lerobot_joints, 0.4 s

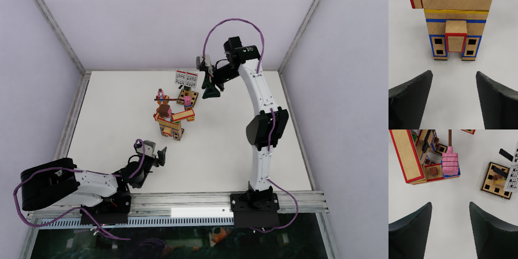R joints 13 122 132 -84 -52 -70, 396 -98 253, -1 80 -60, 100 2 0, 46. L joints -67 75 5 63 -46 -5, 217 91 109, 93 -36 -8, -36 -93 0, 54. Camera -154 -36 928, 48 -3 -88, -2 -100 2
{"right_j1.pos": 12.9, "right_j2.pos": 121.7, "right_j3.pos": 131.8, "right_j4.pos": -84.1, "right_j5.pos": -52.0, "right_j6.pos": -69.9, "right_grip.pos": 53, "left_j1.pos": -67.3, "left_j2.pos": 74.9, "left_j3.pos": 4.8, "left_j4.pos": 63.0, "left_j5.pos": -45.9, "left_j6.pos": -4.9, "left_grip.pos": 62}

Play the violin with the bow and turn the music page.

{"right_j1.pos": 12.9, "right_j2.pos": 121.7, "right_j3.pos": 131.8, "right_j4.pos": -84.1, "right_j5.pos": -52.0, "right_j6.pos": -69.9, "right_grip.pos": 53, "left_j1.pos": -67.2, "left_j2.pos": 75.3, "left_j3.pos": 4.8, "left_j4.pos": 63.1, "left_j5.pos": -45.7, "left_j6.pos": -5.0, "left_grip.pos": 62}
